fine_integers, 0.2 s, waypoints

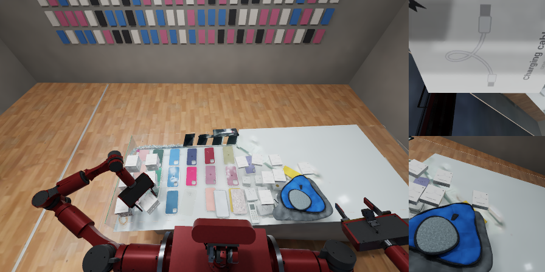R 182 -496 339, 91 -1 -41, 13 -95 30, 92. L 271 367 68, -21 -30 -93, 82 -57 0, 92. Camera -65 34 1017, 65 3 -76, 3 -100 -2
18219,-49550,33899,24603,4032,15943,9182,27129,36669,6803,25968,13514,-4925,9200

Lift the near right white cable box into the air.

18230,-49565,33915,24606,4031,15930,9165,27159,36662,8202,25942,13528,-4923,9186
